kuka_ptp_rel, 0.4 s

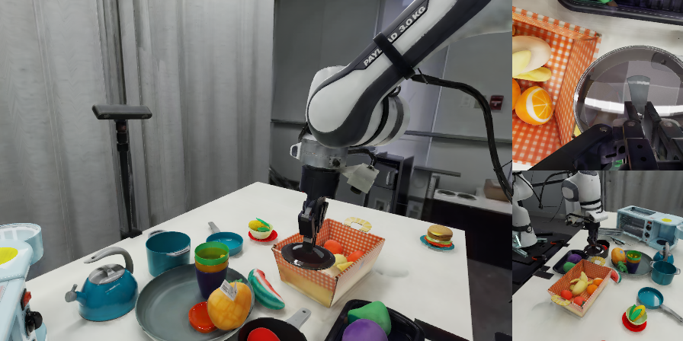R joints -10 11 -1 -127 9 139 -25, 541 -84 171, 2 9 -100, -13 99 9, 11. Camera 329 427 477, 55 -79 -27, -82 -57 4

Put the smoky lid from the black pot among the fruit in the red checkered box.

PTP_REL {A1 -5.37, A2 5.02, A3 -3.79, A4 6.76, A5 -1.57, A6 -1.00, A7 -7.88}
GRIP(0.0)
